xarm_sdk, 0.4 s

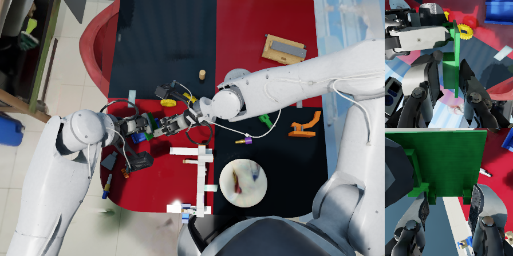R 448 -52 243, 37 80 -48, 19 -57 -80, 47. L 477 -30 283, -6 -49 -87, 38 80 -47, 17. Camera 253 -33 994, 17 -14 -97, -64 -77 0
right.set_servo_cartesian([447.7, -52.5, 242.8, -120.7, -20.9, -12.8])
right.set_gripper_position(329)
left.set_servo_cartesian([477.0, -29.5, 283.0, -151.7, 8.0, 159.0])
left.set_gripper_position(120)

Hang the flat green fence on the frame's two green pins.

right.set_servo_cartesian([448.3, -53.1, 242.6, -121.1, -20.7, -12.7])
right.set_gripper_position(421)
left.set_servo_cartesian([476.8, -29.6, 282.8, -151.7, 7.9, 159.0])
left.set_gripper_position(0)
